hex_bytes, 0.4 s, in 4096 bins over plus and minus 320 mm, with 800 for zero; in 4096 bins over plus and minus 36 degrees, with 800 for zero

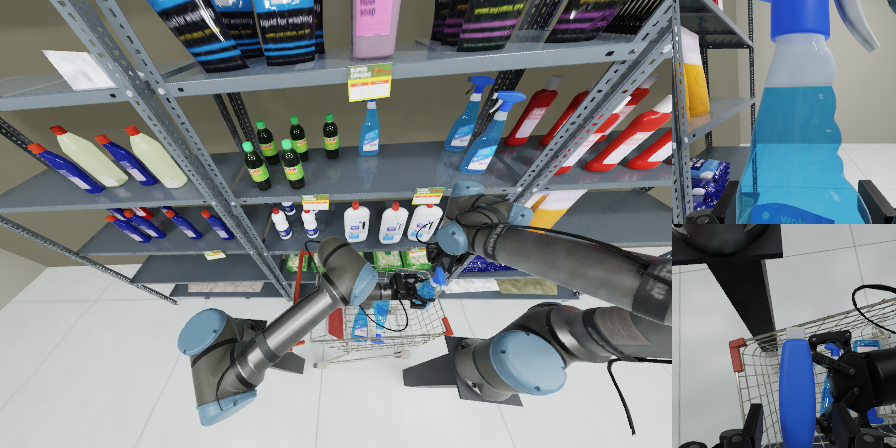R 345 662 328, -6 92 -38, -99 0 16, 50. L 349 814 310, 100 -1 -1, -1 -1 -100, 78. Camera 479, -5 75 65, 100 7 0

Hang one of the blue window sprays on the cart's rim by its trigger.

8008008008008008006CC8A17C380B7E78007FF8CA
